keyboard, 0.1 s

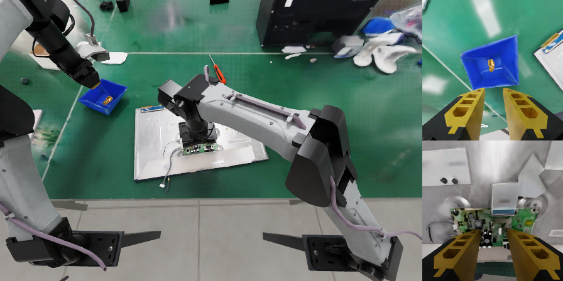R -40 513 246, -3 100 6, 99 2 17, 42. L -390 423 416, -1 100 6, 81 4 -59, 28. Camera 541, 0 90 44, 100 0 0

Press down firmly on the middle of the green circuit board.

R> f2 x1 L> x1
